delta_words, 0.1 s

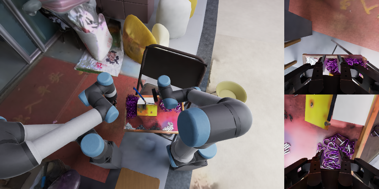R 150 990 522, 13 99 2, -15 0 99, 34. L -205 890 462, 0 100 0, 1 0 100, 26. Camera 1062, -2 86 52, 100 2 0

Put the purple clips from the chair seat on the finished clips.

R left 3 up 1 away 22 ccw 8 tipright 1 L right 0
